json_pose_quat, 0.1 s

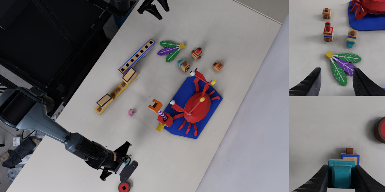R 429 -315 90, 33 -1 -94, -6 -100 -1, 30. L 232 279 204, 77 -7 -63, -10 -99 -1, 43. Camera 453 -195 964, -12 18 -98, 84 55 0
{"right": {"position": [0.429, -0.315, 0.090], "rotation": [0.000, -0.985, 0.031, -0.167], "gripper": 0.030}, "left": {"position": [0.232, 0.279, 0.204], "rotation": [0.019, 0.903, -0.048, 0.427], "gripper": 0.043}}

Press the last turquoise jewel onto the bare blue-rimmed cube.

{"right": {"position": [0.431, -0.320, 0.088], "rotation": [-0.002, -0.984, 0.030, -0.176], "gripper": 0.000}, "left": {"position": [0.232, 0.279, 0.203], "rotation": [0.019, 0.903, -0.047, 0.427], "gripper": 0.044}}
